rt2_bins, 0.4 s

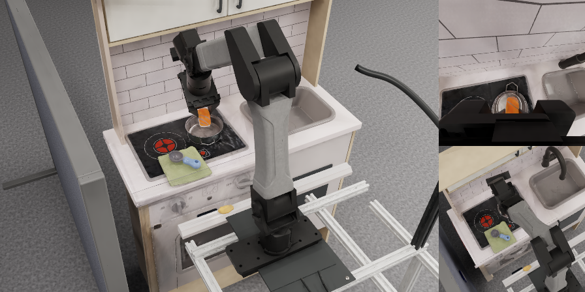R 405 -27 74, 52 -21 -82, -20 -97 13, 27. Camera -495 382 847, 66 -34 -67, -45 -90 1

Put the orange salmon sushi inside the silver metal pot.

0 128 128 116 129 129 127 202
